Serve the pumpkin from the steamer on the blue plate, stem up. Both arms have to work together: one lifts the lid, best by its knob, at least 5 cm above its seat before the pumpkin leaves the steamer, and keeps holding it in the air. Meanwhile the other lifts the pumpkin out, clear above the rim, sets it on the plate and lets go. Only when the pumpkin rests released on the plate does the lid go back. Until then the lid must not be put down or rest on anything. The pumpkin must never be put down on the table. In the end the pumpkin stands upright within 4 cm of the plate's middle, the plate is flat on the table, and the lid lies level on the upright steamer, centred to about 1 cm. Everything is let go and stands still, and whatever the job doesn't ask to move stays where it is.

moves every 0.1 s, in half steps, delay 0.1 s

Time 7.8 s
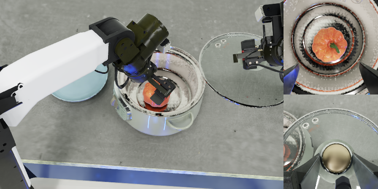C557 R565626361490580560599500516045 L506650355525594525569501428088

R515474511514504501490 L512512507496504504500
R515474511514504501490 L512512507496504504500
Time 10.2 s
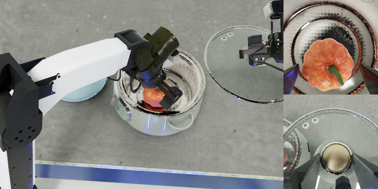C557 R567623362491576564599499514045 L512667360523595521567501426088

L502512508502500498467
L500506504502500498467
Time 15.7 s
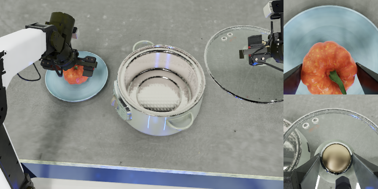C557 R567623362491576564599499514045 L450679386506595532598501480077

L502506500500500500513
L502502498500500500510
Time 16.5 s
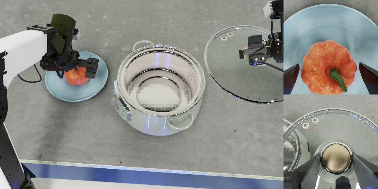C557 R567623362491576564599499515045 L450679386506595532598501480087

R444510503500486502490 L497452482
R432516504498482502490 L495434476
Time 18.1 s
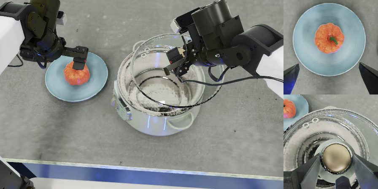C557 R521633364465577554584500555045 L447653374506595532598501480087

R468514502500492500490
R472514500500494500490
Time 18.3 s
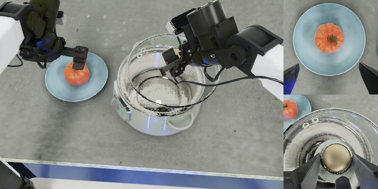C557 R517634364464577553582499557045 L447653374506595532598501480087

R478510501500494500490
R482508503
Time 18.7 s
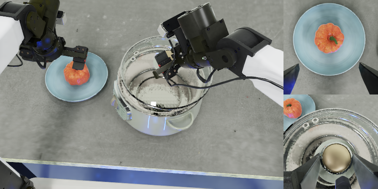C557 R514636364463577552581499559045 L447653374506595532598501480087

R484508501
R486508501
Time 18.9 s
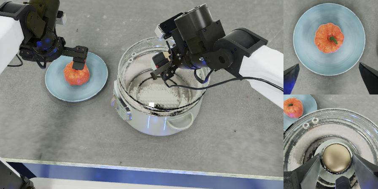C557 R513636364462576552580499560045 L447653374506595532598501480087

R490506503
R496504502
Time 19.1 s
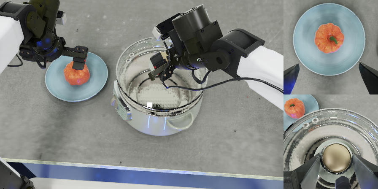C557 R512637364461576552580499560045 L447653374506595532598501480087

hold
hold
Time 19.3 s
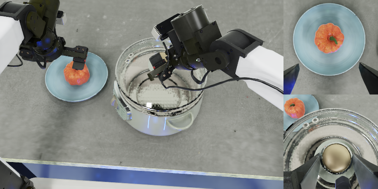C557 R512637364462576552580499560045 L447653374506595532598501480087

hold
R500514502
R502524502
R504534502
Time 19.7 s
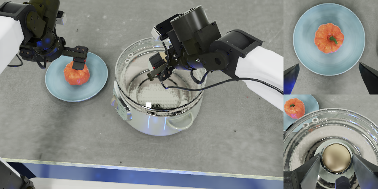C557 R511639365461576552580499560045 L447653374506595532598501480087

R506534500
R502526500
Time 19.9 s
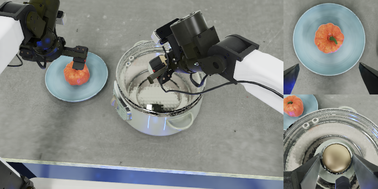C557 R512642365462577552580499560045 L447653374506595532598501480087

R500520500
R500510500500498502520
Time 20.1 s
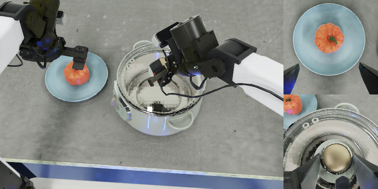C557 R512643365462576552580499560045 L447653374506595532598501480087

R500508500500498500520
R502512498498498498516
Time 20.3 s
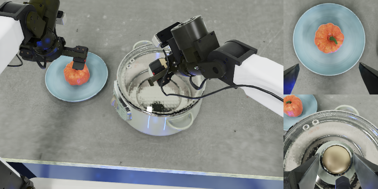C557 R511640367459572556580500560062 L447653374506595532598501480087

R509530487490498493500
R511536485487498491500
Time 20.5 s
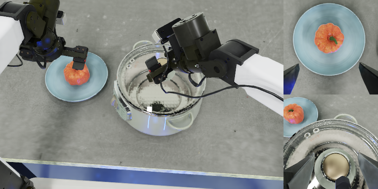C557 R511640367459572556580500560064 L447653374506595532598501480087

R511536483487498491500
R509530485492498492500
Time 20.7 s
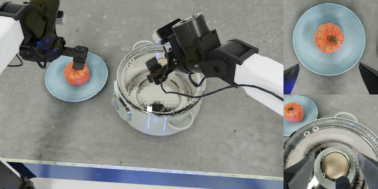C557 R511642366460574554580500560064 L447653374506595532598501480087

R511506483494498496506
R513482483496500498506
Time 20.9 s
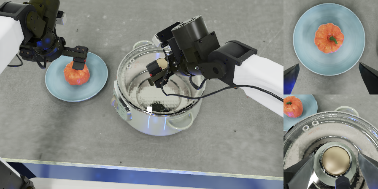C557 R512643365461576552580499561066 L447653374506595532598501480087

R521450473498500500510
R528428462500500500507
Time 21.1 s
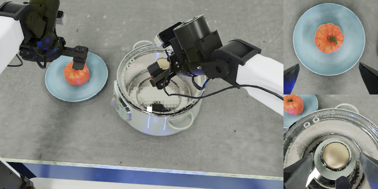C557 R514639363461576552579500561072 L447653374506595532598501480087

R534424454500500500510
R534430454498500498506
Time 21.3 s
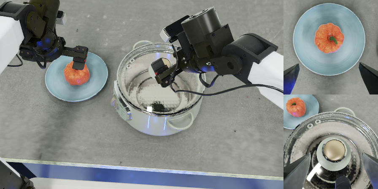C557 R517631359460575553579500561078 L447653374506595532598501480087

R528452464498502498509
R521468473498502498507
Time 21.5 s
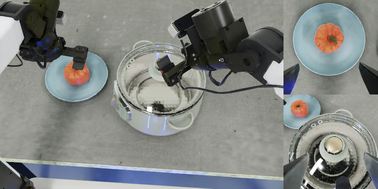C557 R519625356459575553579500561083 L447653374506595532598501480087

R511488485
R506496494
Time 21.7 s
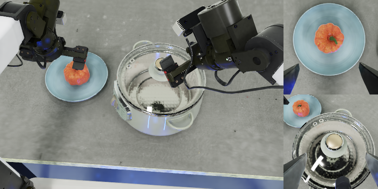C557 R520623354460575552579500561086 L447653374506595532598501480087

R504500498
hold
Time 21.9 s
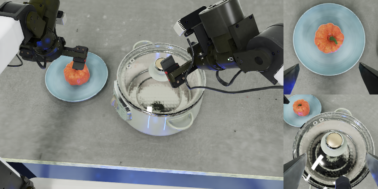C557 R520623354460575552579500561086 L447653374506595532598501480087

hold
hold
hold
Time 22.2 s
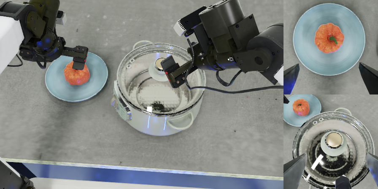C557 R521623354460576552579500561086 L447653374506595532598501480087

hold
hold
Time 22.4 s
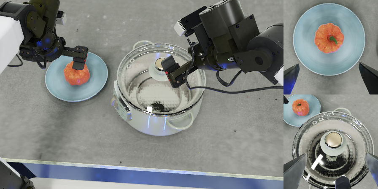C557 R521623354460576552580500561086 L447653374506595532598501480087

hold
hold
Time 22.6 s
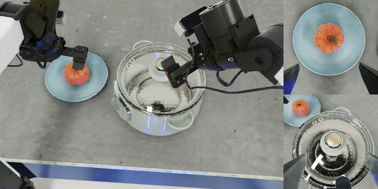C557 R521623354460576552580500561086 L447653374506595532598501480087

hold
hold
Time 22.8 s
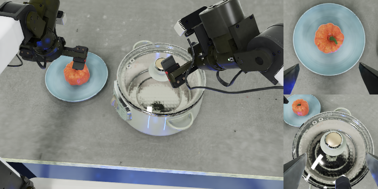C557 R521623354460576552580500561086 L447653374506595532598501480087

hold
hold
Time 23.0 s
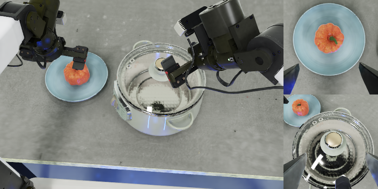C557 R521623354460576552580500561086 L447653374506595532598501480087

done
